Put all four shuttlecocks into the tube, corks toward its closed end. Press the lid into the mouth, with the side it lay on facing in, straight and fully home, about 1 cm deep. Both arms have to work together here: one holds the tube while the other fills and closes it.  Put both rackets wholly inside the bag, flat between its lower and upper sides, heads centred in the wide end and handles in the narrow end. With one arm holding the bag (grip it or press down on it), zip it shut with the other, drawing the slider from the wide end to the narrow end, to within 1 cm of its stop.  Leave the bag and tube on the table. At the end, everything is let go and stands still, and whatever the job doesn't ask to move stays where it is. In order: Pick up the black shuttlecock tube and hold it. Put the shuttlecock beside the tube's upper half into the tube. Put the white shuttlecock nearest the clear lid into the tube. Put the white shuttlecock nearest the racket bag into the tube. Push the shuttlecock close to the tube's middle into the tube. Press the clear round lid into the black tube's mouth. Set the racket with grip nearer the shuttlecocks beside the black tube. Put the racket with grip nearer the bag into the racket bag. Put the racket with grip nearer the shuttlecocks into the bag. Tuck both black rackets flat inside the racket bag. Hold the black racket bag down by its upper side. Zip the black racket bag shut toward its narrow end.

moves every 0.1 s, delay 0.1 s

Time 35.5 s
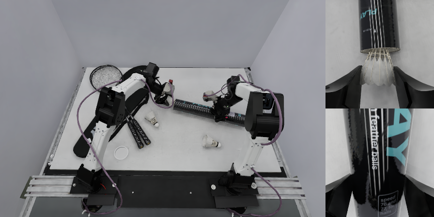C555 R572708383457590511525500597068 L511699402581557485468521408048

R498501500 L508511502501497504490
R498501500 L505511503501497504490
R498501500 L503511504501497503490
R498501500 L501511505501497503490
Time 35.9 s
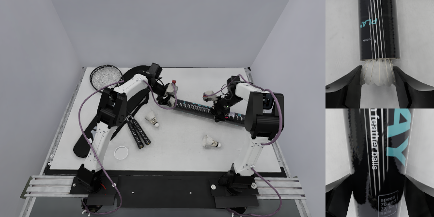C555 R572708383457590511525500597068 L513700401580558485468521407048

R498501500 L500511505502497503490
R498501500 L499511505502498503490
R498501500 L499511504502498503532
R498501500 L499511504502498503532
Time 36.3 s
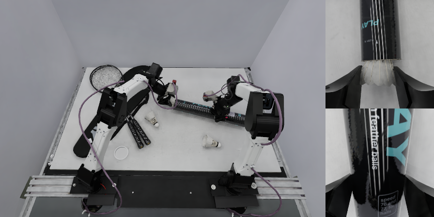C555 R572708383457590511525500597068 L513699401580558486469521407054

R498501500 L499511503501498503525
R498501500 L498509501
R498501500 L499506501
R498501500 L499505500
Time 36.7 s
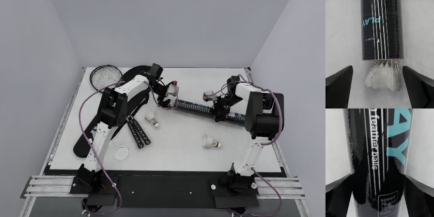C555 R572708383457590511525500597068 L513701402579560488470522407079

R498501500 L499503499
R498501500 L498499498
R498501500 L497496497
R498501500 L493482496499501500507
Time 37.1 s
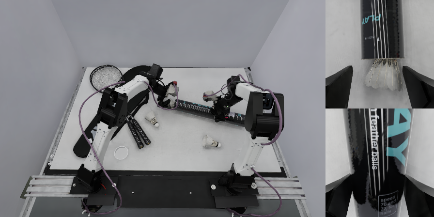C555 R572708383457590511525500597068 L513702402579560489470522407079

R498501500 L489470493499501500507
R498501500 L483454490500501500505
R498501500 L481437488503502500500
R498501500 L475434485507506503500
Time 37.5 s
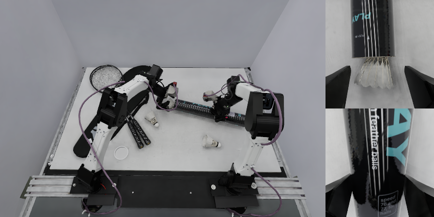C555 R572708383457590511525500597068 L511700398577562484469515406085

R498501500 L470440483509509506500
R498501500 L464461477509512511500
R498501500 L460481470508514516500
R498501500 L458492466508516519500
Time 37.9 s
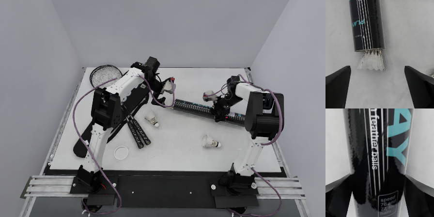C555 R572708383457590511525500597068 L505687394572567484461520410085

R498501500 L456496464508517520500
R498501500 L458495465508518520500
R498501500 L462494468508517518500
R498501500 L470493474507514515500
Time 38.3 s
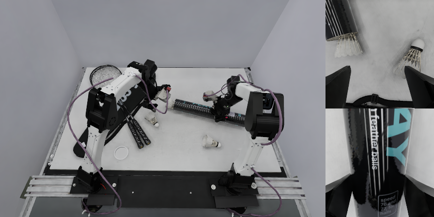C555 R572708383457590511525500597068 L494689386556580480446517418085

R498501500 L475493476506513513500
R498501500 L479492479505511511500
R498501500 L480493482504510509500
R498501500 L482492484503508508500
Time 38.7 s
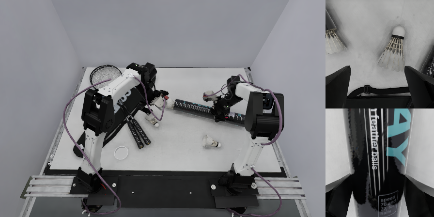C555 R572708383457590511525500597068 L487689380543588479435514425085

R498501500 L485491486503507506500
R498501500 L488491487502506505500
R498501500 L489491487502506504500
R498501500 L489490487502506504500
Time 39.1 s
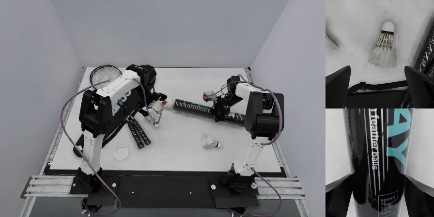C555 R572708383457590511525500597068 L484690378537591479431512429085

R498501500 L488491486502506505500
R498501500 L490490489502505504500
R498501500 L493490491501504503500
R498501500 L494490493500503501500
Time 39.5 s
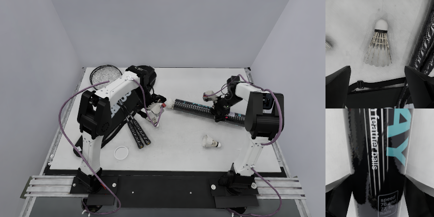C555 R572708383457590511525500597068 L482690376533592480428511431085

R498501500 L494490493500503501500
R498501500 L495490492500503501500
R498501500 L495490492
R498501500 L496491493
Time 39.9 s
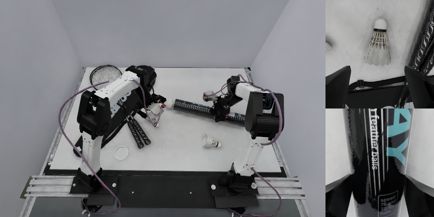C555 R572708383457590511525500597068 L482689376532592480427510432085

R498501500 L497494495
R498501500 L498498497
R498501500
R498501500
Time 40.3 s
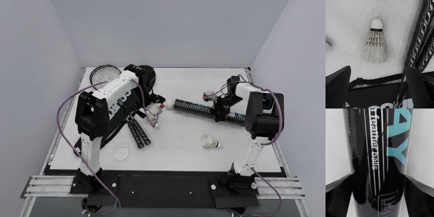C555 R572708383457590511525500597068 L481687374532593479426510433085

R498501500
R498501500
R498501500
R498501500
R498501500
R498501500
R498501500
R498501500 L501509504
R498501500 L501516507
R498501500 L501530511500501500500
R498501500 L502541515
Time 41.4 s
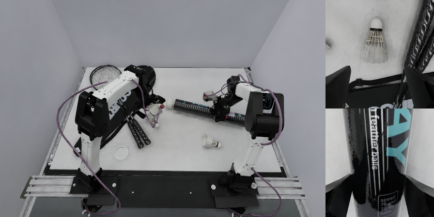C555 R572708383457590511525500597068 L481688375532593479426510434085

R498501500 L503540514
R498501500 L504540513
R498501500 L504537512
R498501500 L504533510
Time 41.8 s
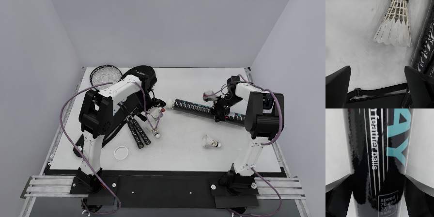C555 R572708383457590511525500597068 L482698376531592478425509434085

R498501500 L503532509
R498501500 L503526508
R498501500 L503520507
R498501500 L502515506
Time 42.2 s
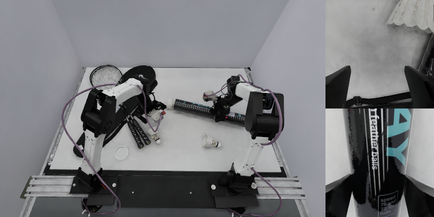C555 R572708383457590511525500597068 L482704377531593478425510434085

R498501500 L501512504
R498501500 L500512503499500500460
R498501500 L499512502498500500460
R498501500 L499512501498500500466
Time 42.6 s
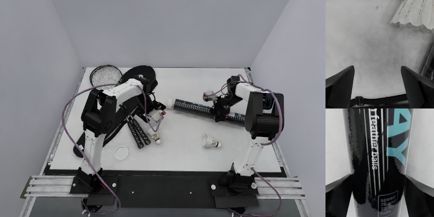C555 R572708383457590511525500597068 L483705378532593480425512435047

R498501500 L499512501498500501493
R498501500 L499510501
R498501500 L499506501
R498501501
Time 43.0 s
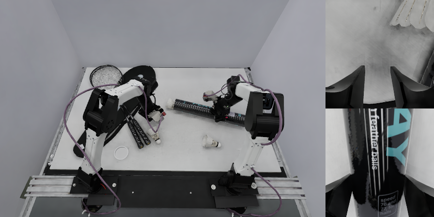C555 R572708383457590511525500597068 L483708378531593478425509435041

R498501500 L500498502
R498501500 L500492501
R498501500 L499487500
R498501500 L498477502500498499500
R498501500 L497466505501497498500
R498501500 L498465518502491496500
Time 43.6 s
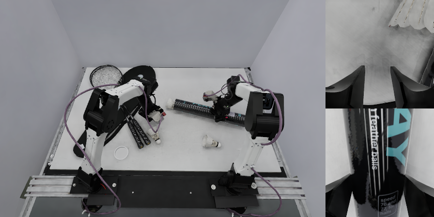C555 R572708383457590511525500597068 L482706378531592477425509434041

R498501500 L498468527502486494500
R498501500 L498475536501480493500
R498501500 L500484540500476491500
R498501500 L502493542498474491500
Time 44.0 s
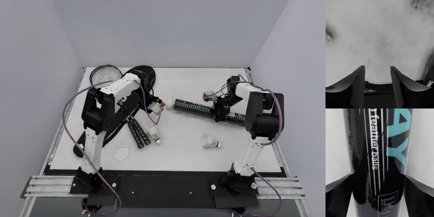C555 R572708383457590511525500597068 L481699390538592488435517425041

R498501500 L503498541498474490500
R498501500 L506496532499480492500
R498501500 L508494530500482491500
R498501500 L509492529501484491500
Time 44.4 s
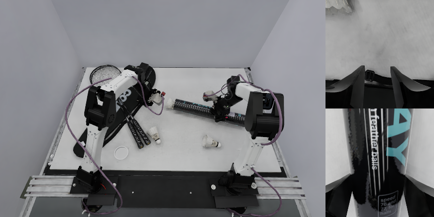C555 R572708383457590511525500597068 L480701399543590494453517414041

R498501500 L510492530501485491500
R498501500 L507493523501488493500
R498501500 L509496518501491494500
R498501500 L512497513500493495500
